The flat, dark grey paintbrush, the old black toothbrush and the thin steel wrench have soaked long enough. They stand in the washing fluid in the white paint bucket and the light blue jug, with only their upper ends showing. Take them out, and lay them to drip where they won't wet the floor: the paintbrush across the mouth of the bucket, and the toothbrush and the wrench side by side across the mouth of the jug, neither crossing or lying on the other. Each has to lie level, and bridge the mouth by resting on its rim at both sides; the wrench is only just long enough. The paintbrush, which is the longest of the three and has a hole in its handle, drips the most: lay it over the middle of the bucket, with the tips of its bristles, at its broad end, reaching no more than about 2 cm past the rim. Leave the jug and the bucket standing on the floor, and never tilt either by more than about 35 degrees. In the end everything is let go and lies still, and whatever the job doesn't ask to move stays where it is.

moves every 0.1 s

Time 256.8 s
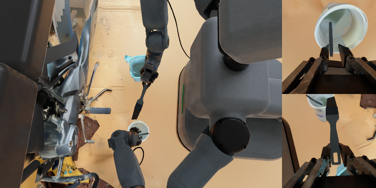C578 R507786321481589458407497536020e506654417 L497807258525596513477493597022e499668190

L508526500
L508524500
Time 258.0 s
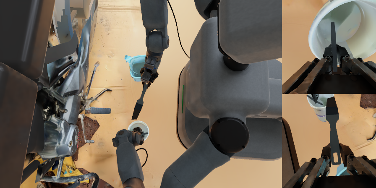C578 R507786321481589458407497536020e506654417 L500818259525596513476493597011e495673195

hold
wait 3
L500496500
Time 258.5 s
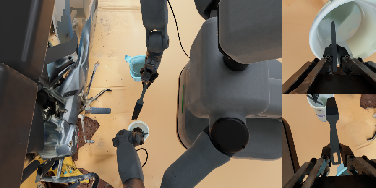C578 R507786321481589458407497536020e506654417 L500818258524596513476493597011e495673195

L500492500
L500487501
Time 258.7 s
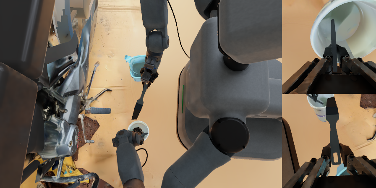C578 R507786321481589458407497536020e506654417 L500817258524596512477493597011e495672194

L500484501
L500485501
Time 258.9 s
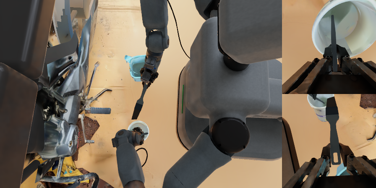C578 R507786321481589458407497536020e506654417 L500813258524596512476493597011e496669193

L501486501
L502492501
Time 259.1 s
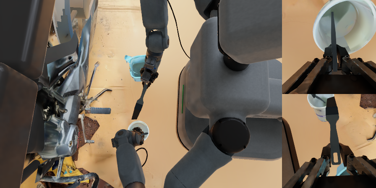C578 R507786321481589458407497536020e506654417 L500811258524596512476493597011e497668192

L501497502
hold
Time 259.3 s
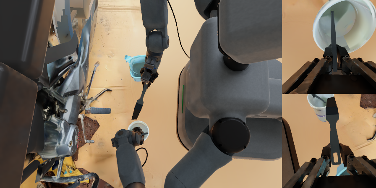C578 R507786321481589458407497536020e506654417 L500810258524596513476493597011e497668192

hold
L503491500
L505482500500501500490
